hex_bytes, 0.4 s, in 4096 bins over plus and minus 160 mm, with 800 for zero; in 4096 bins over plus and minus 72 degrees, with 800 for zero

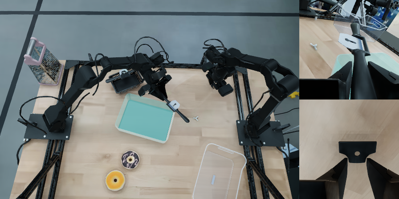R 327 981 520, 0 100 -2, 46 -2 -89, 23. L 73 926 426, 56 20 -81, -71 -40 -59, 18. Camera 1029, 1 91 41, 100 -1 0

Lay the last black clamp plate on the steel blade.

5568C86BD7F38042B8DB3800800800800800800FFF
